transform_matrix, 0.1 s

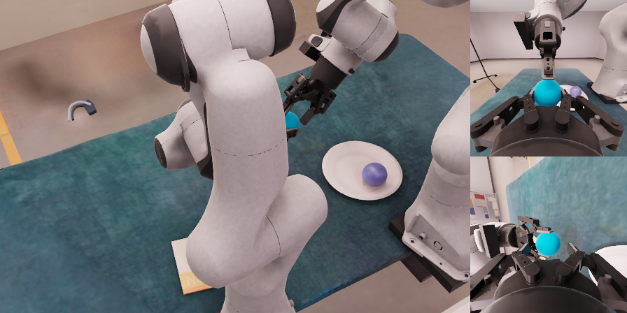R 338 -67 185, 0 68 -74, 0 -74 -68, 85. L 340 -45 169, 0 -98 -21, -100 0 0, 50. Camera -459 564 1118, 59 -35 -73, -51 -86 0
right matrix: 1.000 0.000 -0.002 0.338 0.001 -0.735 0.678 -0.067 -0.001 -0.678 -0.735 0.185; gripper: 0.085
left matrix: -0.005 -1.000 -0.003 0.340 -0.212 0.004 -0.977 -0.045 0.977 -0.004 -0.212 0.169; gripper: 0.050

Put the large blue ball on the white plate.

right matrix: 1.000 0.001 0.001 0.340 0.000 -0.734 0.679 -0.061 0.002 -0.679 -0.734 0.180
left gripper: 0.010
